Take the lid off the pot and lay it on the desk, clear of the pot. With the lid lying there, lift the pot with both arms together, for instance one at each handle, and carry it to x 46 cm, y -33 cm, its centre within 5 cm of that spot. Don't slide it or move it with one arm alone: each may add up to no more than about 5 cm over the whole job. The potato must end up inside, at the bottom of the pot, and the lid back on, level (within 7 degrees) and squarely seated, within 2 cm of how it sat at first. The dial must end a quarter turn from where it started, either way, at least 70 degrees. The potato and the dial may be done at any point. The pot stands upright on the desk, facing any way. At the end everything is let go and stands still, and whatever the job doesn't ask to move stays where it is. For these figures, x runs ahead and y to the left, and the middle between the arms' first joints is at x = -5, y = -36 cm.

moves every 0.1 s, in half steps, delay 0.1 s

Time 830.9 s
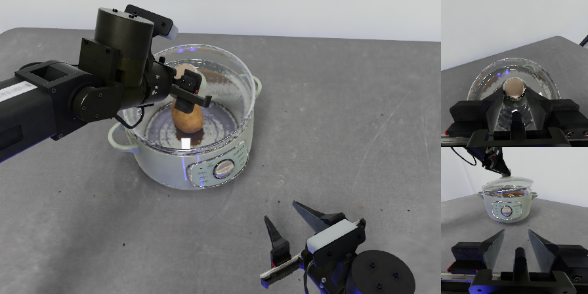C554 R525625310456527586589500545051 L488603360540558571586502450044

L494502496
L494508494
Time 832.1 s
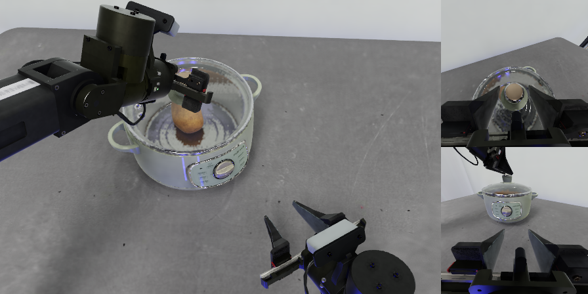C554 R525625310456527586589500545051 L489602362540557572587502450066

L485528477487500509500
L480514465487500509500
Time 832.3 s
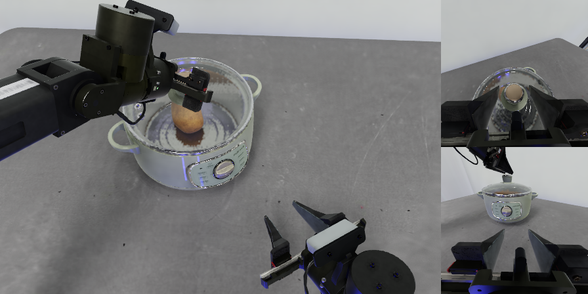C554 R525625310456527586589500545051 L489601362540557572586502450067

L469494444487500509500
L460486430485500509500
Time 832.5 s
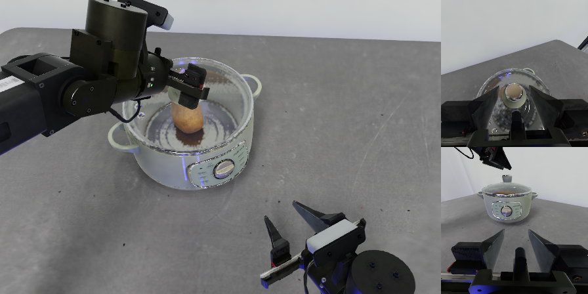C554 R525625310456527586589500545051 L487597359541556572586502450067

L462494438485500509500
L471510450483498509500
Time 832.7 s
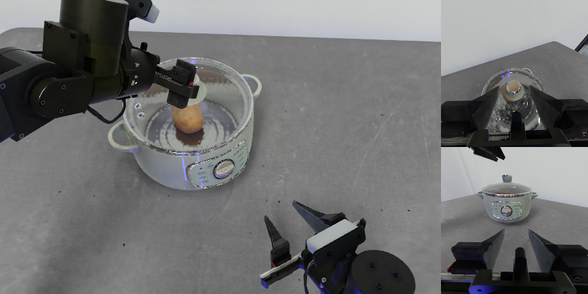C554 R525625310456527586589500545051 L484590354541555573586502450067

L480536469483498511500
L489548481483500511500
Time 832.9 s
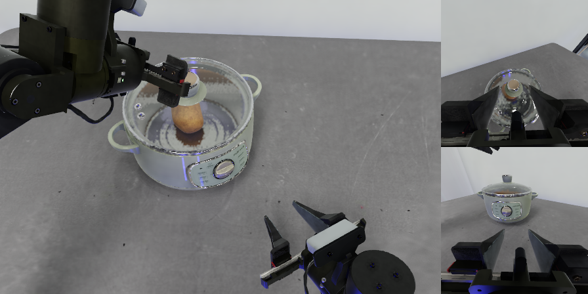C554 R525625310456527586589500545051 L482587351541555573586502450067

L491552487483500511500
L491550487485500511500
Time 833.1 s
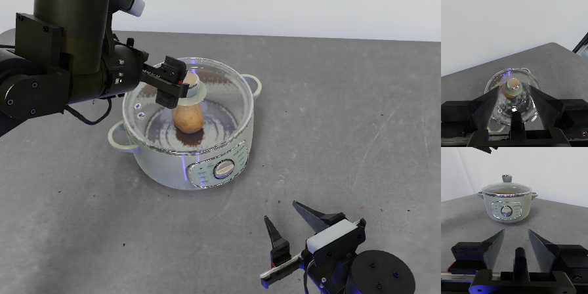C554 R525625310456527586589500545051 L482587350541556572586501450067

L491548488485500509500
L493548490485500509500
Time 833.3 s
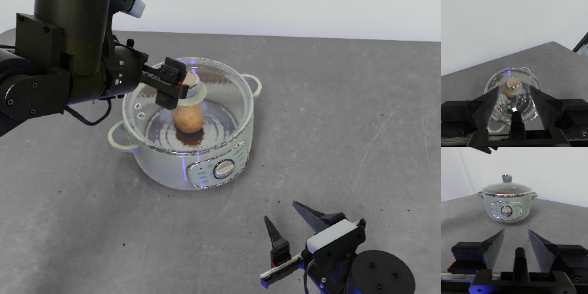C554 R525625310456527586589500545051 L482587350541557572586502450067

L494536492488500507500
L496522494494498504500
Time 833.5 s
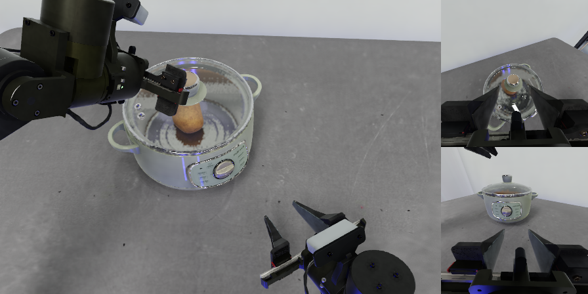C554 R525625310456527586589500545051 L481591349540560569586502449067

L498510498
hold
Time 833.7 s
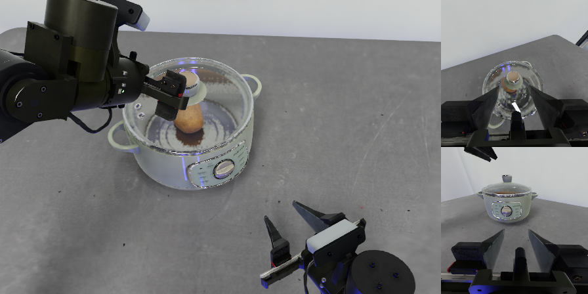C554 R525625310456527586589500545051 L481592348539562569586502450067

hold
hold
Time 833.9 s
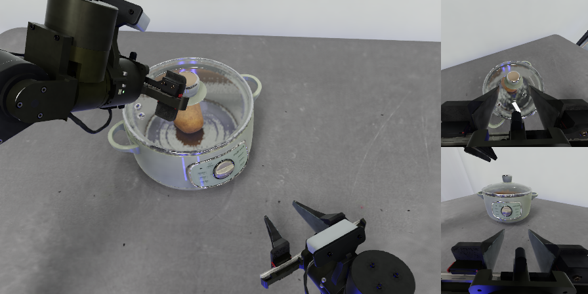C554 R525625310456527586589500545051 L481592348539562569586502450067

hold
hold
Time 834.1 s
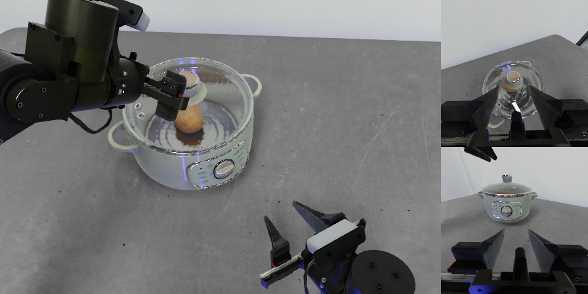C554 R525625310456527586589500545051 L481592348539562569586502450067

hold
hold
